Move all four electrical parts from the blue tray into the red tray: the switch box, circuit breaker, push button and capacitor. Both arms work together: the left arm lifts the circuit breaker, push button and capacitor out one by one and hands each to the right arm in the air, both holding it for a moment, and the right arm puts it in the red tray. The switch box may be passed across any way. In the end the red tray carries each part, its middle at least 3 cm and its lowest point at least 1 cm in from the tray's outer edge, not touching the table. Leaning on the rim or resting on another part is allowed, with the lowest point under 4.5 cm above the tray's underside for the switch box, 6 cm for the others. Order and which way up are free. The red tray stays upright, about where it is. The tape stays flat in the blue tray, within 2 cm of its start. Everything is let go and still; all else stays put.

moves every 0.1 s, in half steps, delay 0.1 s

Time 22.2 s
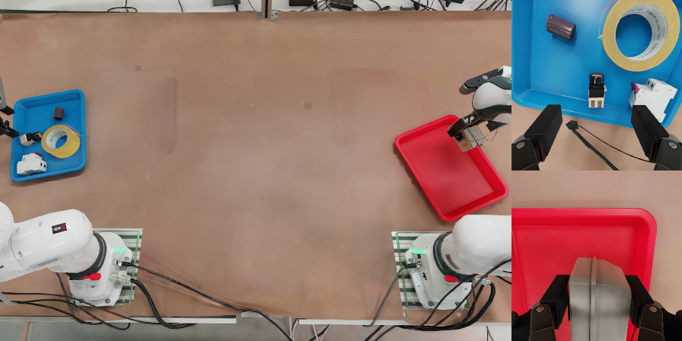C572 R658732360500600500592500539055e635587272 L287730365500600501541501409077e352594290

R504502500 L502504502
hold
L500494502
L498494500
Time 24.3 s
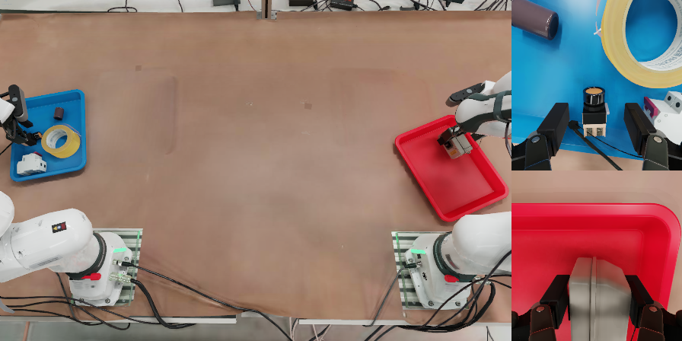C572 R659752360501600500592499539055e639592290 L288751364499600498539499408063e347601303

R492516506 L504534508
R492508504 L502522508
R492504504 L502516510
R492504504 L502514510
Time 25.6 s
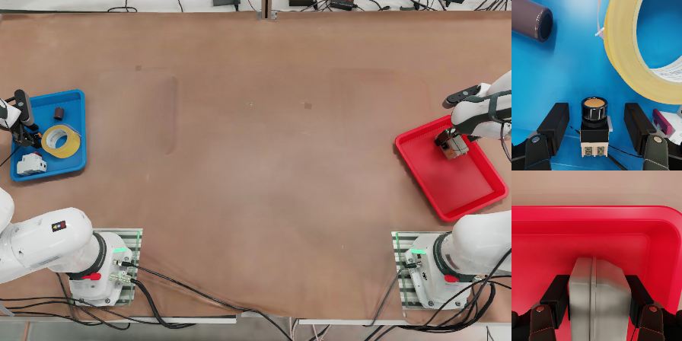C572 R658754361501600500592499539055e639593293 L288756365500600500540500408063e345604305

L500496502
hold
hold
hold
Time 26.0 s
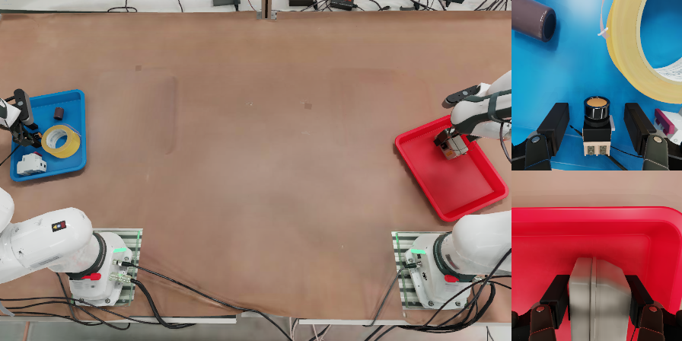C572 R658754361501600500592500538055e639593293 L288755366500600501540501408063e345604306

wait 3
R502498500500498502520 L502498498498500500460
R502498500500498502520 L502498498498500500460
R502498500500498500520 L502498498498500500460
R502500498500498500515 L502498498498500500460
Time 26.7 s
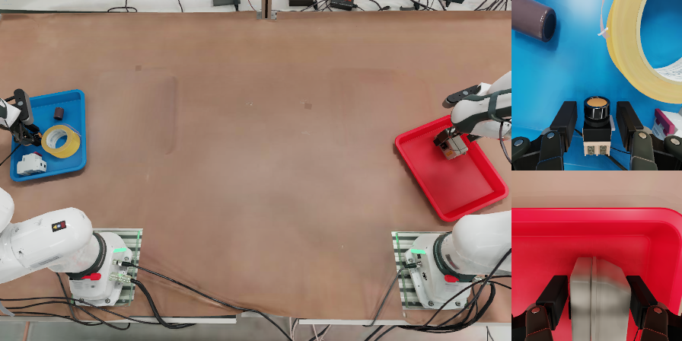C572 R658753362500600500592500539072e639593293 L288755366500600501540501408034e345604306

L502498498498500500467
R500500496 L502498496498500500467
R500500496 L502498498498500500467
R500500496
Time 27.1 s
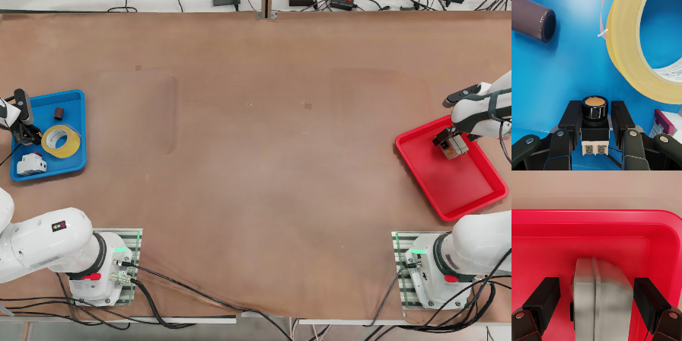C572 R658753362500600500592500539075e639593293 L288755366500600500540500408034e345604306

R500500496
R500500496
R500500496 L496498498
R500500496 L496498498
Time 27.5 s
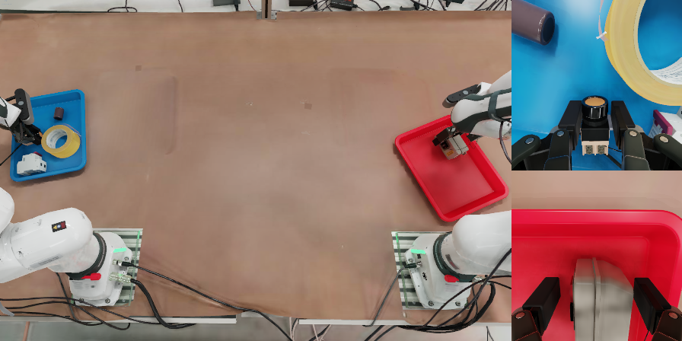C572 R658753362500600500592500539075e639593293 L288755365501600500539500408034e345604306

R502482496 L496480498
R502462496 L498460498
R500424496 L500422500
R500386498 L502388500
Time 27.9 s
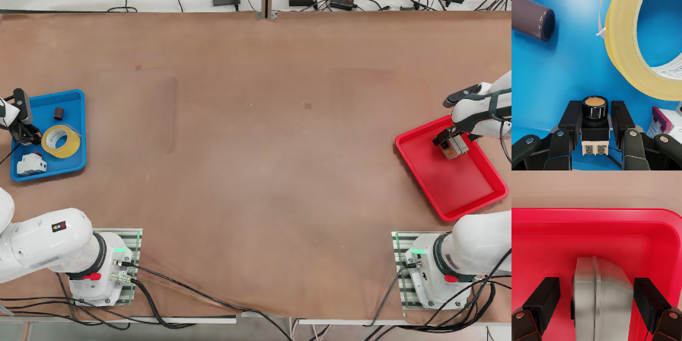C572 R658752361500600500592500539075e639593291 L288754365500600499539499408034e346603304

R492364500 L516372500
R484358500502502500500 L528368499502496498490
R456382497502504504500 L566394497502490494490
R432410495502506508500 L598424494502484490490
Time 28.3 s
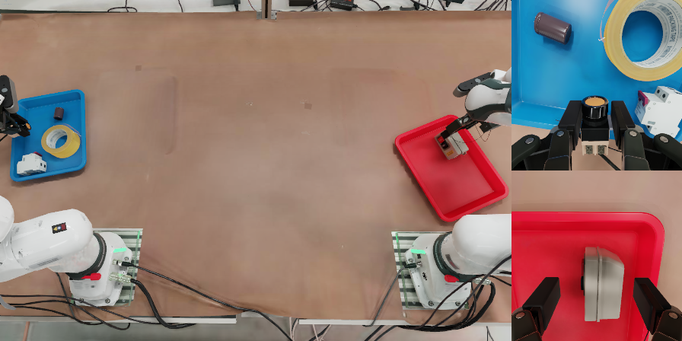C572 R657734362499600500592502540075e635588277 L290735367502600499541499409034e351596295

R398438496502510514500 L638454493500478488490
R372456495500514518500 L664472491500476486490
R356462493500514520500 L682476494500474482490
R350462493500516520500 L690474496500472480490
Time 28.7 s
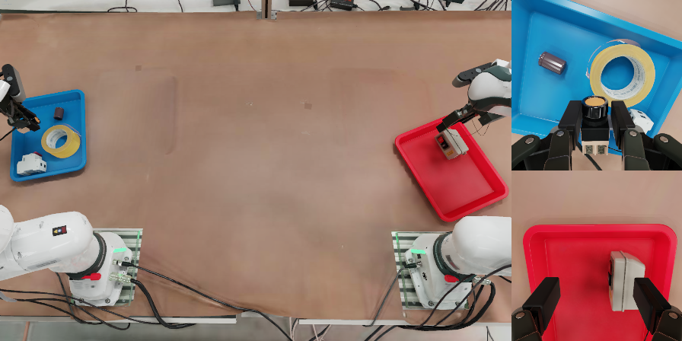C572 R642726362491600500593508537075e632587267 L310729367508600498551494414034e357591286

R350458493500516520500 L692470498500470478490
R352456493500516520500 L692466498500468478490
R352454493498516520500 L690466498500468478490
R354454493498516520500 L690466498500468478490
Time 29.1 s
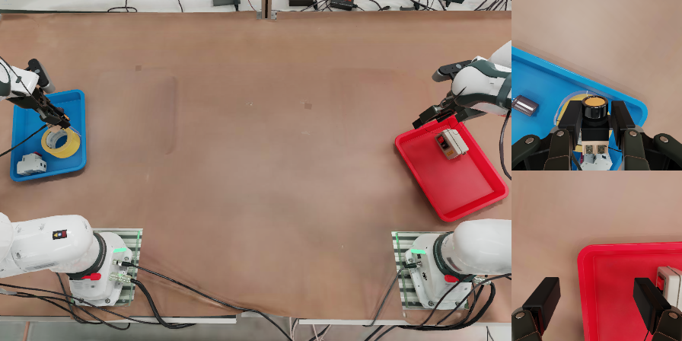C572 R623722362482598500593517533075e631587264 L334726367517599497560487421034e362589280

R354454493498516522500 L688466498498468478490
R354452495498516522500 L686466496496468478490
R354450497496516522500 L684468498496468478490
R352450499496516522500 L684468498494466478490
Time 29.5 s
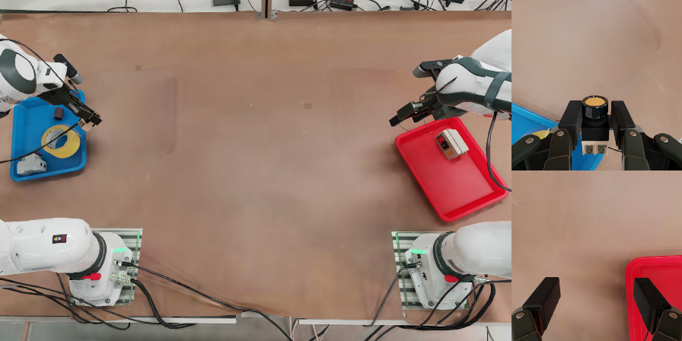C572 R602718360473596500593526527075e630587260 L362722368527596497569479431034e366587274

R350448501496514522500 L682468498494466478490
R350450501496514522500 L682468498492468478490
R350450503494514522500 L680468500492468478490
R350452503494514522500 L678470500492468480490
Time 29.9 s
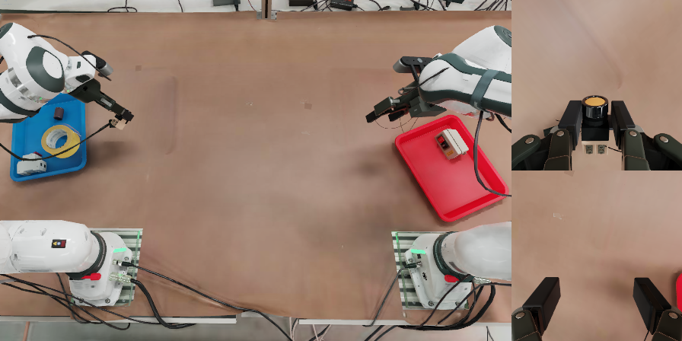C572 R578711360462592501590537522075e629587259 L393717368539592497576466445034e370587271

R350454505492514524500 L676470502490468480490
R350458509492516524500 L676470508490468480490
R348462511492516522500 L676468516490468480490
R348466515492516522500 L676470522490468480490
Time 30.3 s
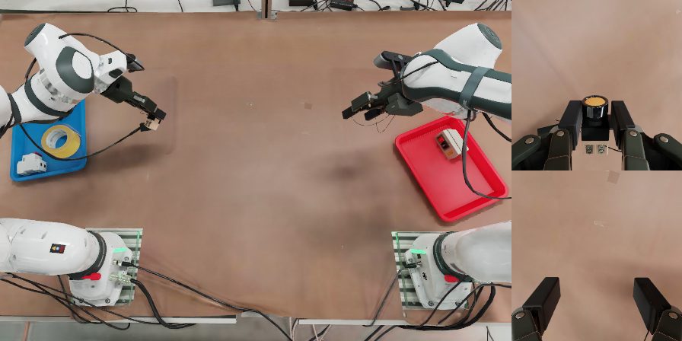C572 R558704358452588501586548517075e628587260 L420713366548588496579455458034e373587270

R346468517492514522500 L676474526488468480490
R344470517490514522500 L677480528488468480490
R344470519490514522500 L677486530486468480490
R344470519490514522500 L679490532484468480490
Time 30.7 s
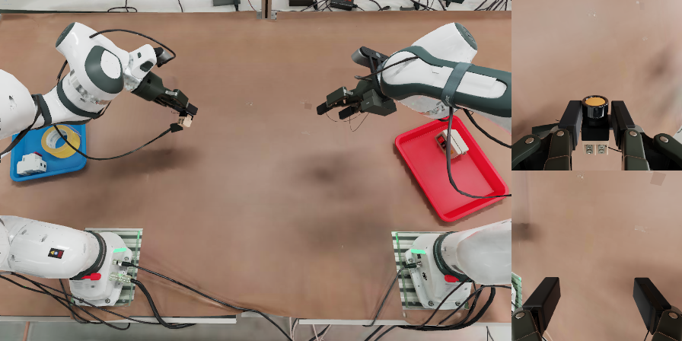C572 R537698358443582501582557512075e625587264 L446707366557582497579445472034e376588272

R342468519490514522500 L681490532482470478490
R342468517488514522500 L683490534480470478490
R348470517488514520500 L675490536482472480490
R356472517490514520500 L665492535482472480490
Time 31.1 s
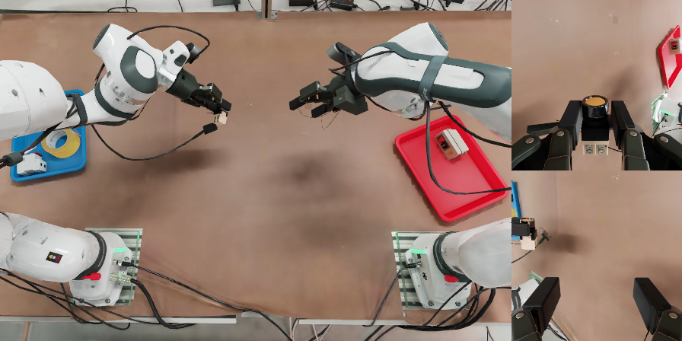C572 R519694358436577500577564507075e622588270 L469704366564577497576437484034e380589278

R384480520490512516500 L631496535486476484490
R410486518492510512500 L597500532488480488490
R442492519492510508500 L555504531492484492490
R464496517494508506500 L529506529496486494490
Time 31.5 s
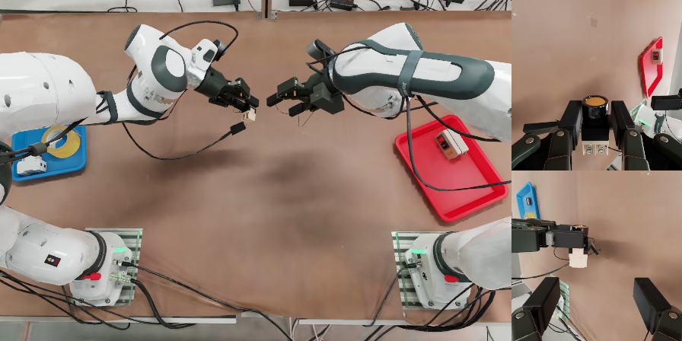C572 R505691358431572500572569503075e618589276 L488702367569573496572431494034e385592286

R476498516496508504500 L513506526500488496490
R480498512496508504500 L508504522500488496490
R482498512496508504500 L508504520500490496490
R482498512496506502500 L508504518500490496490
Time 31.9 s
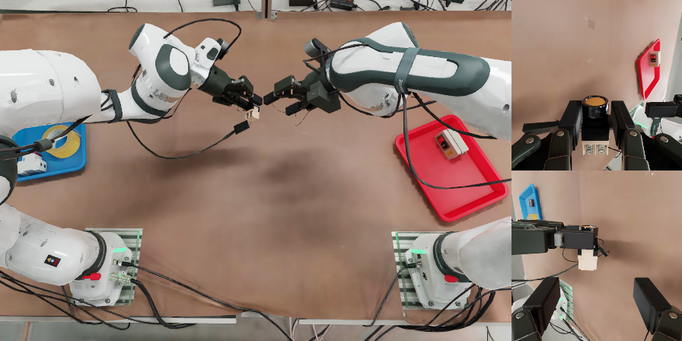C572 R503690359430571500571570502075e617590277 L490702369570572497572430497034e386593287

R484500510 L506506516500492498490
R486500508 L504506512
R494502506 L502504508
R500502504 L500502506
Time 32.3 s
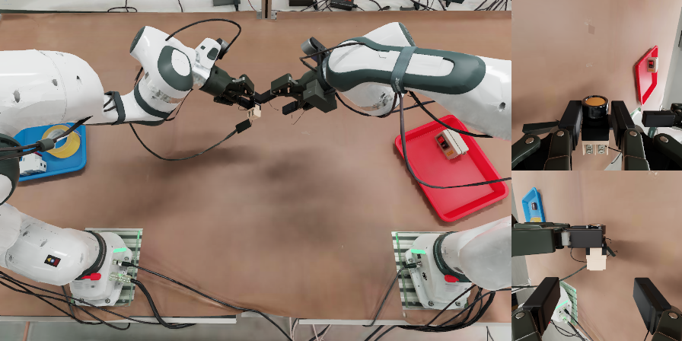C572 R500690359429571500571571499075e616590279 L491703370570571499571430500034e387593288

R504502502
R506500500
R504498498
R502498498 L500498496
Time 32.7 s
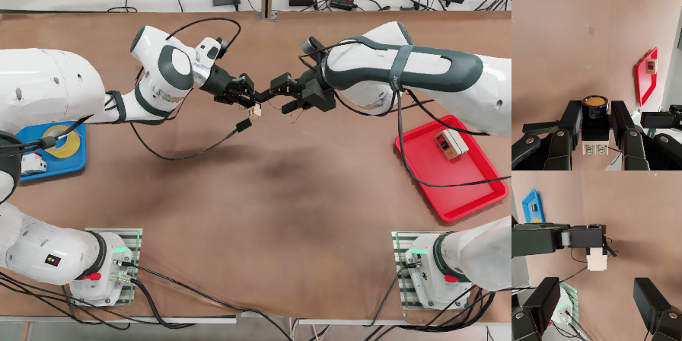C572 R500691360429571500571571499075e616590279 L491703371570571499571430500034e387593289

R502498496 L500498496
R502498496 L500498496
R504498498
R504498498
R504498498
R494508502500498500489
R482516506500498500489
R466530505500498500489
